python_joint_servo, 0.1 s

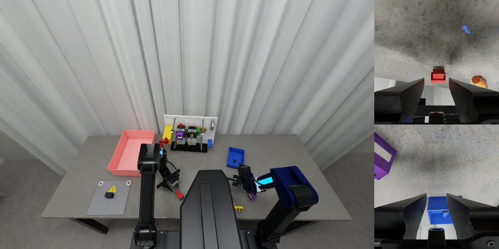R joints 7 97 25 12 13 21, 300 -236 74, 48 -11 -87, 29 96 4, 31. L joints -1 146 87 -67 28 149, 279 162 32, -54 -46 -70, 65 -76 0, 40. Camera -105 74 996, 70 1 -72, -1 -100 -1
right.servo_j([0.123, 1.697, 0.439, 0.216, 0.223, 0.364])
right.gripper.move(0.031)
left.servo_j([-0.026, 2.555, 1.516, -1.162, 0.489, 2.596])
left.gripper.move(0.040)

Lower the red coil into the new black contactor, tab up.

right.gripper.move(0.032)
left.servo_j([-0.042, 2.563, 1.488, -1.110, 0.502, 2.572])
left.gripper.move(0.041)
